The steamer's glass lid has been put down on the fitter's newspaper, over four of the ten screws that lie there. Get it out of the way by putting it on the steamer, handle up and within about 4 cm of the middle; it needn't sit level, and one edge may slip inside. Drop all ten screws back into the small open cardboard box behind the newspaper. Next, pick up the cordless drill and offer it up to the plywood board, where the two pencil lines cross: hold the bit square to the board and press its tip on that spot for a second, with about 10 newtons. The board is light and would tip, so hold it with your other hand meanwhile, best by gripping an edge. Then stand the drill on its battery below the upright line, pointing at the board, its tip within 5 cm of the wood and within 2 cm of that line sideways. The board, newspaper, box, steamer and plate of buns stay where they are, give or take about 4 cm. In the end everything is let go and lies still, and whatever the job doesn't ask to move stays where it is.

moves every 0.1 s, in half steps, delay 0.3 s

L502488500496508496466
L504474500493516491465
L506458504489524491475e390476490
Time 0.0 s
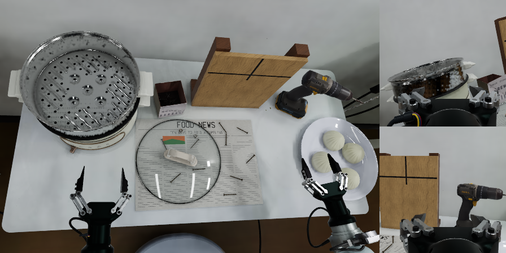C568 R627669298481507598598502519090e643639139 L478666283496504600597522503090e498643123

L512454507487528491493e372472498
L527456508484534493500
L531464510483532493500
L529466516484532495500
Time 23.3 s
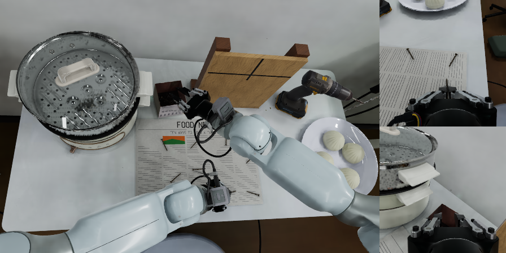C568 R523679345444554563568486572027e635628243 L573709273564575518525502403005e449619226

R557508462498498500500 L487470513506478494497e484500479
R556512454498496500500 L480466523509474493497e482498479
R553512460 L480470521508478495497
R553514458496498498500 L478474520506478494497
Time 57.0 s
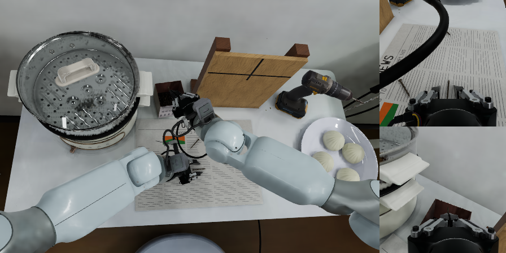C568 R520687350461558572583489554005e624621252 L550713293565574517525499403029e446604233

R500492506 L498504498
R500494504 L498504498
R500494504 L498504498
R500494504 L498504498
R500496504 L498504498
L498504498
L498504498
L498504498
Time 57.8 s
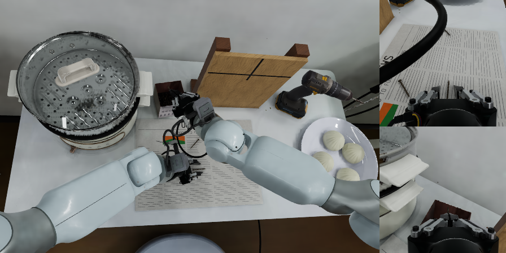C568 R520687351461557572584489554005e624621252 L550713293565574517525499403029e446604233

R500500500500500500524 L498504498500498502471
R500500500500500500524 L498504498500498502471
R500500500500500500519 L498504498500500500482
R500500500500500500505
hold
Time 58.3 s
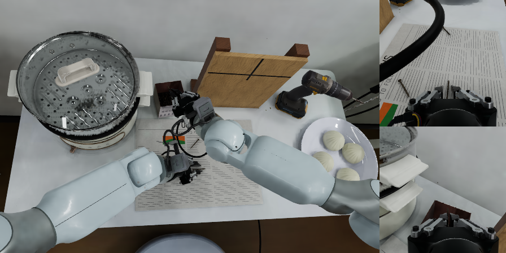C568 R520687351461557572584489554016e623621252 L550714292565574517526499403012e446605233

hold
hold
R502480498496506502500 L498480500502494502496
R506458496492510505500 L498458500502490502496
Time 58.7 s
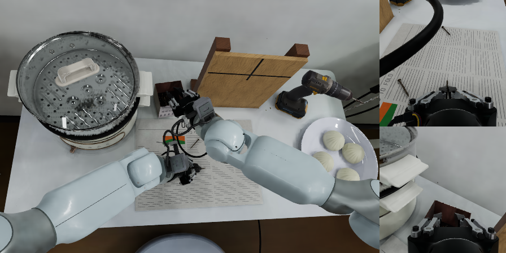C568 R520687351461557572584489554028e623621252 L550714292565574517526499403005e446605233

R525450484489514509500 L504440506506482498496
R552460476487520509500 L507434517510476499496
R556476474487518509500 L508446507506480498496
R557490468489516507500e549498486 L507452509506480498496
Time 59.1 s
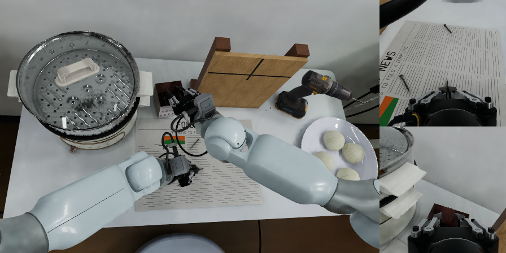C568 R521682350463560572587494549028e625621252 L548711292562576521532501405005e443603231

R565500465490516505500e554496482 L503456516506478500496e486508479
R571502463490514503500 L503454516506478500496
R550502476494510502500 L507464513504486496496
R548506476496510502500 L503468514504486498496
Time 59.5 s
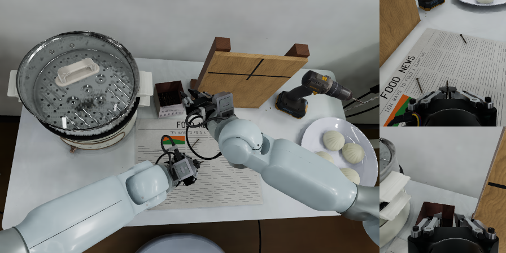C568 R532677345469564571593503537028e633621249 L546702295555575535548506412005e438602227

R555510466494512504500 L490466525506480502496
R569514461492514503500 L494458528506478500496
R550512474494510502500e537494483 L500468520504486498496
R548514472496510502500e535494483 L498472522504486500496e503490512
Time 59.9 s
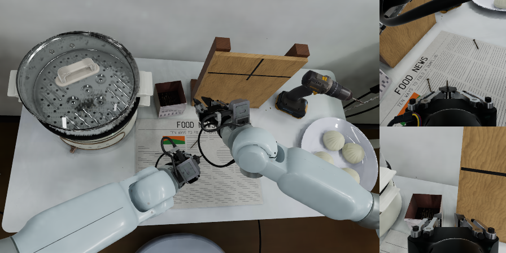C568 R542677339474566570595507529028e641622245 L544696299549575545559510420005e437603224

R557514466496512500500 L487470533504478502496e507488517
R567520459494514500500 L491462539506478502496
R544516471494508500500 L500470526506488500496
R544518471494510500500 L500470530504486500496
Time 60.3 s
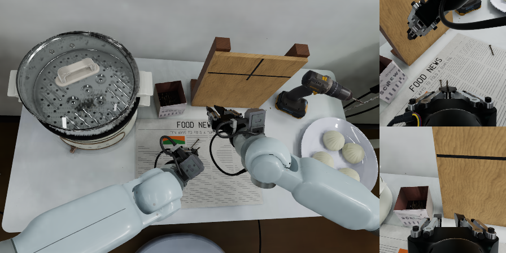C568 R552679334479568570597510520028e648622240 L541692304540575553570513429005e437603224

R555520466494514502500 L489472539504480500496e514490523
R563526459494514502500 L490466549506478500496e518486529
R546520471496510500500 L491474535504486502496
R544522469496510500500e519512467 L493476536502486502496
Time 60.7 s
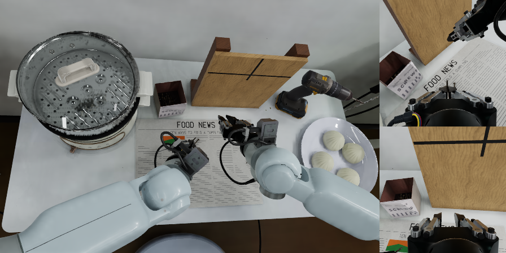C568 R562682328484571569599511512028e654623235 L537687310530574560578516440005e439603226

R551526464494514500500 L484476549502480502496
R561534457492518499500 L485470561504476502496e527488534
R540524469494512500500 L491476541504484500496e520478530
R538526471494512500500 L493478544504486500497
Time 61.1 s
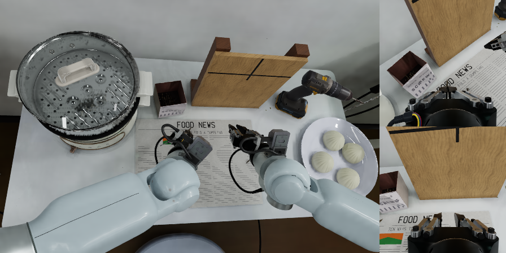C568 R572685322490573568599512502028e659624230 L533684317520574564585519451005e442601230

R547532465494518500500 L480484551502480502496
R555540458492522497500 L481478563502476502497
R534530469494512498500 L491480545502484502497
R530532472492514497500 L492486550502482500497e534484533
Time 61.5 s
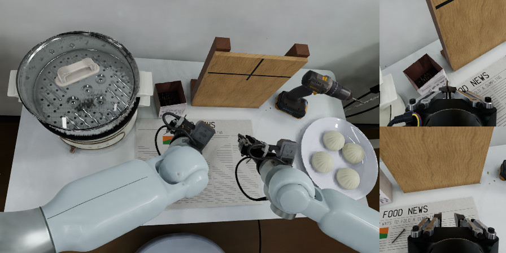C568 R581691316497575566599512491028e662625225 L529682325509574567590522463005e446600235

R538542469490524497500 L483492561500474500497e545486540
R534544471490522499500 L481488565502476502497
R520542475492520499500 L486498557500476500497
R517538483492522497500e470530494 L490506551498478498497
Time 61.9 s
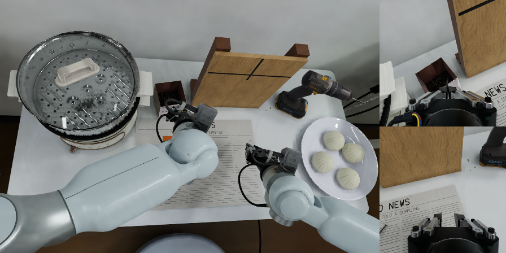C568 R590697310508578562597509477028e663627221 L525681335498574567595523477005e452600241

R507536484492518497500 L495508544498480498497
R503528488494514500500 L493508534500482498497
R500516494496506500500 L500502520500490498497e523490516
R500516496498504500500 L503506510498494496497e517488513
